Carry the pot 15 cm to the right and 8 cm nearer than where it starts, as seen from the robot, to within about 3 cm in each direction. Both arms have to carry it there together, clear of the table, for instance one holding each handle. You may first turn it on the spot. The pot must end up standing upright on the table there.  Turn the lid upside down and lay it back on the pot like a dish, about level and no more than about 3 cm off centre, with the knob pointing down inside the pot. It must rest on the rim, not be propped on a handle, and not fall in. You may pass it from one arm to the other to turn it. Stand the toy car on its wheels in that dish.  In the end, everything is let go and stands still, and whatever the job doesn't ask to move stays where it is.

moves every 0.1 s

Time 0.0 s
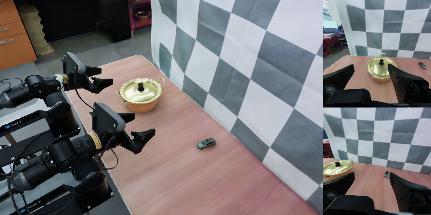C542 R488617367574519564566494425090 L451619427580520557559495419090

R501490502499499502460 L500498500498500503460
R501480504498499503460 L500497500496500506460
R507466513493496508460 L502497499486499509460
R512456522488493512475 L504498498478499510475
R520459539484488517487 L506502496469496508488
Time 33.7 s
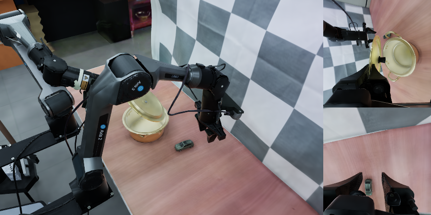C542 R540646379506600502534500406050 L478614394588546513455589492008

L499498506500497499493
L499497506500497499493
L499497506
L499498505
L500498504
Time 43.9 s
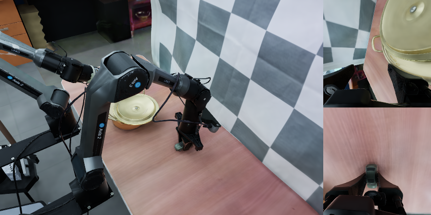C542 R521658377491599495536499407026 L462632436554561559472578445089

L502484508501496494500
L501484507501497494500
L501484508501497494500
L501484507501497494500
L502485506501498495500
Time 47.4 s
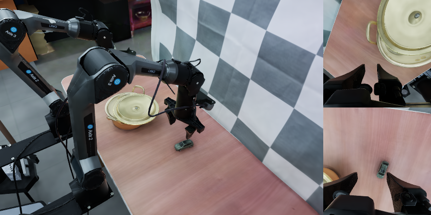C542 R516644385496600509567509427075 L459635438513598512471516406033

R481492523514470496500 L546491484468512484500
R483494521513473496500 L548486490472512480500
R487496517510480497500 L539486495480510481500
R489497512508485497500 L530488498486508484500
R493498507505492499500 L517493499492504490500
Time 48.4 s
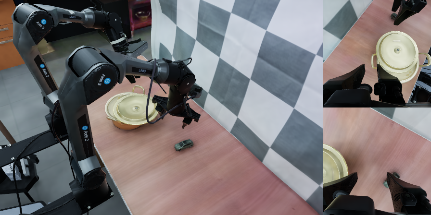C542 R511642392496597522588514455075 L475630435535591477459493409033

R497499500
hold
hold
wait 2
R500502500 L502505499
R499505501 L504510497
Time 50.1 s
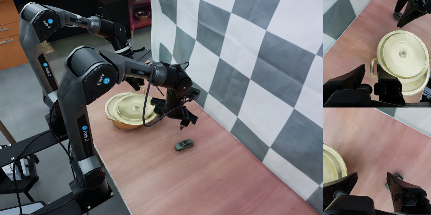C542 R510645393497597524588514454075 L479638433536590477459493409033

R499505499 L501506497
R499505499 L500505497
R499504500 L499504497
R499503500 L499504497
R500502500 L499504497
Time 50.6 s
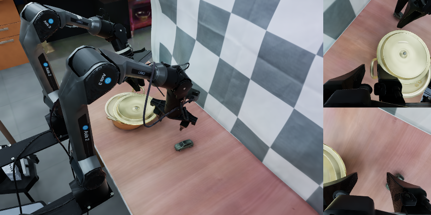C542 R509646393497597523588514454075 L479639433536590477459493409033

L500503497
L500501498
hold
hold
hold
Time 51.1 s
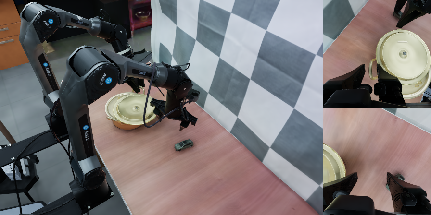C542 R509646393496597523588514455075 L479640432536590477459493409033

L500500500500499500467
L500500501500499500467
L500500500500499500481
L500499500500500500494
L500499500500500500495
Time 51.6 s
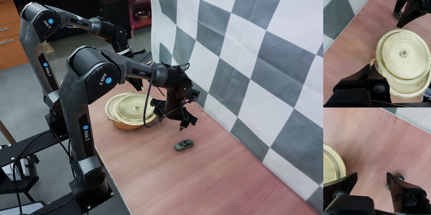C542 R509646393496597523588514455075 L479640432536590477459493409006

L500499500500500500494
R495500503
R490500506
R486500508
R485500508
R486498507
R486498506
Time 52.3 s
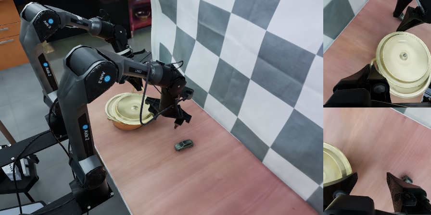C542 R504647396495597523588515456075 L479640432536590477459493409006

R486497505
R487497504
R491498502
R493498501
R493497501
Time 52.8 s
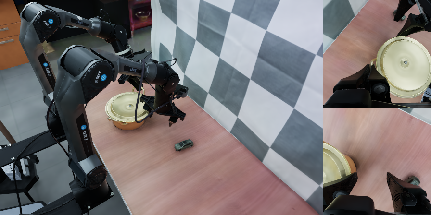C542 R500646398495597523588515455075 L479640432536590477459493409006

R493497501
R496497500
R498498499
R502498497
R505498496
R506498495
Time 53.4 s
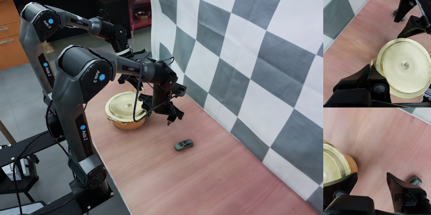C542 R499646399495597523588515455075 L479640432536590477459493409006

R505498496
R504498496
R503498497
R502498498
R502498497
R502498498
R502498498
R501498498
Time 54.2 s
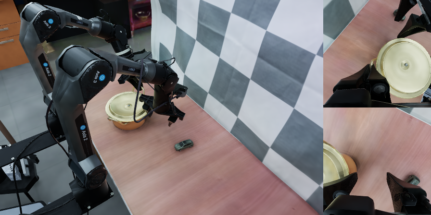C542 R500646398496597523588515455075 L479640433536590477459493409006

R501498499
hold
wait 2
R501494499
R501489497
R495478490502499498500
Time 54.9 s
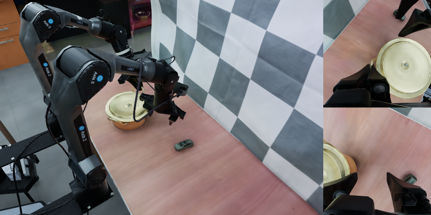C542 R500643397497597524588514455075 L479640433536590477459493409006

R488470483504499496500
R472465475506499494500
R458467469507499493500
R445475472507498492500
R439482477508499491500
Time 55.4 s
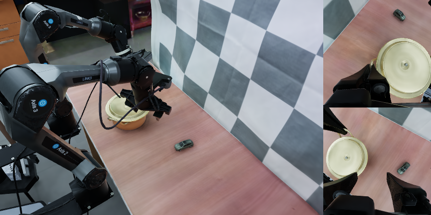C542 R487628387507594534591508458075 L479640433536590477459493409006

R440493487507499492500
R445499493507500493500
R454504500506501494500
R461506503506502494500
R468507505506502495500
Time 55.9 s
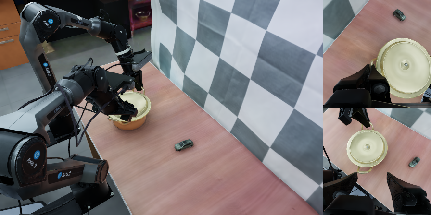C542 R467627384515591540592502461075 L479640433536590477459493409006

R472507506506502496500
R479506506505502497500
R484505505503501498500
R491504503
R495504501
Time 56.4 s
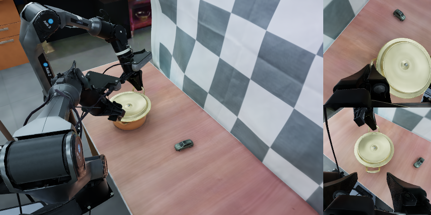C542 R458628386520587546591500459075 L479640433536590477459493409006

R498505499
R499505498
R499505498
R499506498
R500505499
R500503499
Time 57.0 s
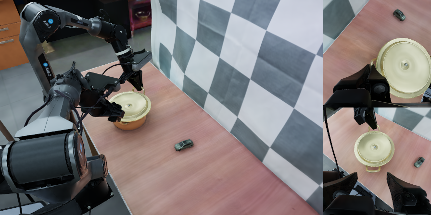C542 R458629386520587545591500460075 L479640433536590477459493409006

hold
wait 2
R500505503
R501510506501501501500
R502515509
R502516510
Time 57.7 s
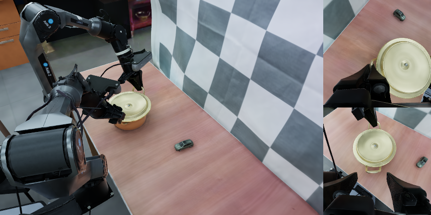C542 R458632387520587545592500460075 L479640433536590477459493409006

R503514509
R503511508
R502507506
R502506506
R502506506501502500500
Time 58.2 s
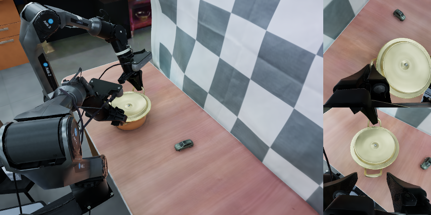C542 R459637389520587545591500460075 L479640433536590477459493409006

R502507506
R502508506
R501505504
R501503503
R501501502
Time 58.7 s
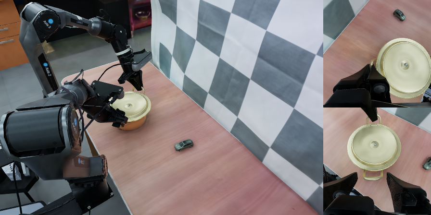C542 R459639390521587544591499459075 L479640433536590477459493409006

hold
hold
hold
R501500501500500500460
R501500501500500500460
R500500500500500500460
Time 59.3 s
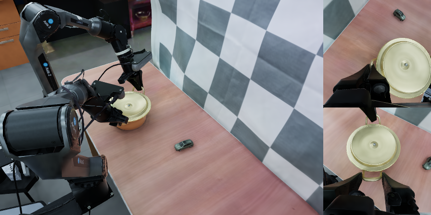C542 R460640391521587544591499458051 L479640433536590477459493409006

R500499500500500500460
R500499500500500500460
R500499500500500500460
hold
R500500500
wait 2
R500495500 L500496500
R500491500 L500492500
R502484498 L502485498
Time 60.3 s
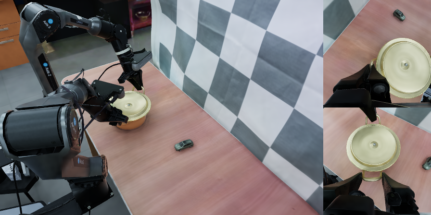C542 R460639391521587544591499458051 L479639433536590477459493409006

R504478495 L504479496
R510478488 L510479488
R515481482 L515482482
R520488475 L521489475
R524493471 L524495471
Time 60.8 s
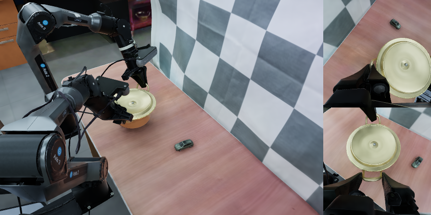C542 R466632385521587544591499458051 L485632427536590477459494409006

R524498469 L525499470
R522501472 L522502472
R514501481 L515504480
R509506486 L511509485
R506509489 L509512489
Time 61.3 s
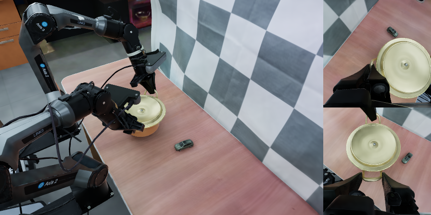C542 R474633375521587544591499458051 L493633417537590477459494409006

R505509492 L508513490
R502510496 L504514495
R500510499 L501514498
R499509500 L500514499
R499509501 L500514500
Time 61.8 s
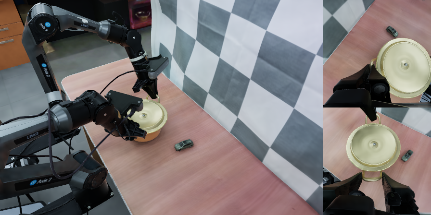C542 R475637373521587544591500458051 L494636415536591477459494409006

R499508501 L501513500
R499508501 L501513501
R500508502 L501513501
R500506502 L500511501
R500503502 L500508501
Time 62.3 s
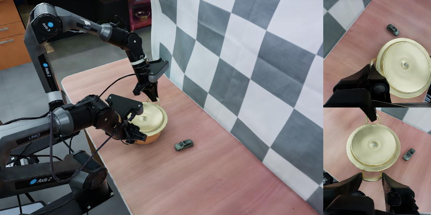C542 R475639373521587545591500458051 L495639415536591477459493409006

L500505501
L500505501
L500505501
L500505501
L500504501
L500504500
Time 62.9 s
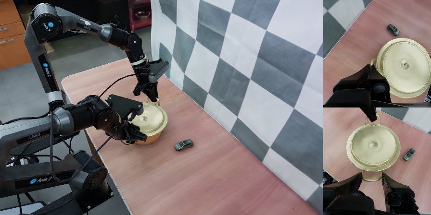C542 R475640373521587545591500458051 L495640415536590477459493409006

L500504500
L500503500
L500503500
L500503500
L499502500
L499502500
L499502500
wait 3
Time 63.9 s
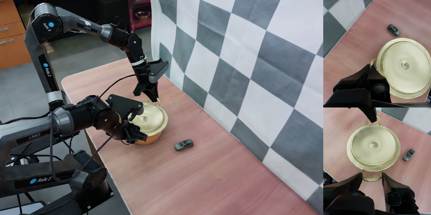C542 R475640373521587545591500458051 L495640415536590477459494409006

hold
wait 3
R499500500500500500518 L499501499500500500522
R499500500500500500518 L499501499500500500522
R499500499500500501516 L499500499500500501516
R502500498 L498497497
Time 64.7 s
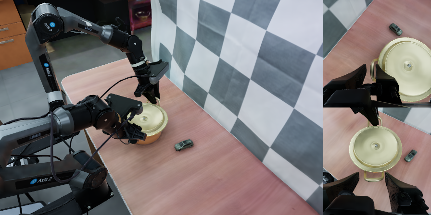C542 R474639374520586547591501459067 L495641416537590478460494408026

R502501497 L498497497
R502501497 L498497498
R501501497 L499497498
R500496496 L497493499
R499492495 L496489501
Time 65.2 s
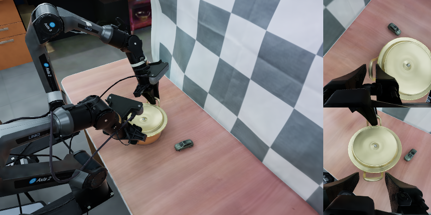C542 R474639374520587546591501458067 L495641415536591477460493409026

R507484493498503501500 L493479510501498498500
R516476493497506502500 L491470519502495496500
R536475491495512505500 L486463535504489493500
R550479490492518508500 L482460547506484492500
R562489493489523512500 L478460557508480490500
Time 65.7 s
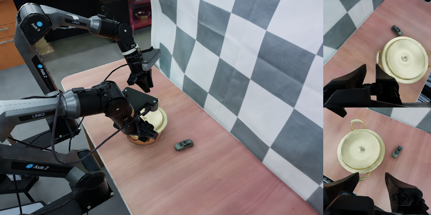C542 R486632370519592535583504444067 L488631424541590483469497405026

R567496496487526514500 L477460562509478489500
R568508502485530514500 L477462562509478489500
R566517507485532515500 L479464559509479490500
R558526514485531514500 L484470546507484492500
R551530520486529513500 L489476534506488493500
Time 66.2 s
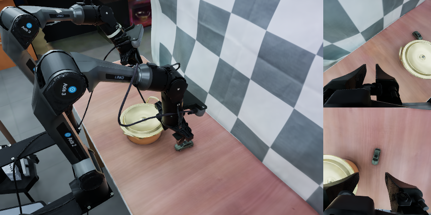C542 R511638372508599511556505417067 L480620444551586503494507400026

R536526517489523510500 L494484520504493495500
R524519515492516507500 L498488511503496496500
R511509508495509504500 L501490507503498497500
R504502504497504502500 L502490506503499497500
R501498502 L502491506502499497500
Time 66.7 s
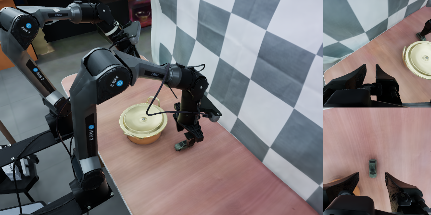C542 R521647377499600499536500407067 L478618448552585507499509400026

R501497502 L501491506502499497500
R501497502 L501493505502499497500
R501497501 L501495503
R500498501 L501497502
L501499502
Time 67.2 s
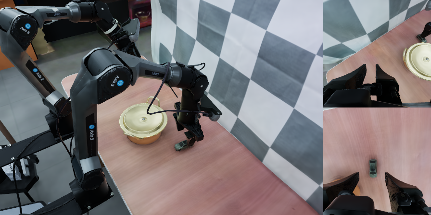C542 R521646377499600499536499407067 L478616449554584508500509400026

L501500502
hold
hold
hold
hold
hold
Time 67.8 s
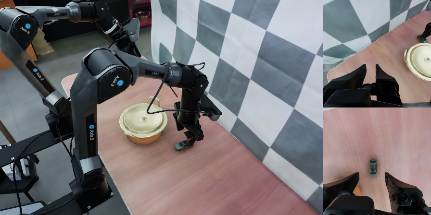C542 R521646377499600499536499407067 L479616449555583509501510401026

R500506500501500500479
R500513500501500500479
R500519500500500500488
R499523499
R498523499
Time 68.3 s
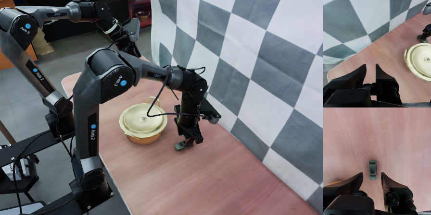C542 R521650377498600498536499407047 L479616449555583509501510401026

R499520499
R499515499
R499513499
R498512499
R498513499
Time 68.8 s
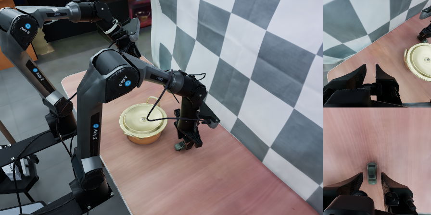C542 R521655378498600499536499407047 L479616449555583509501510401026

R498514499
R498512499
R498509498
R498507498
R498505498
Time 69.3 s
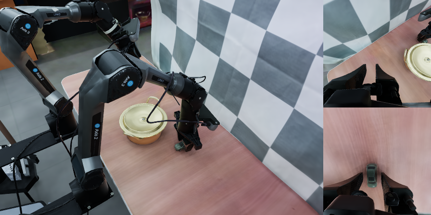C542 R521657378498600499536499407047 L479616449555583509501510401026

R498505498
R497505498
R498505498
R498504499
R499502500
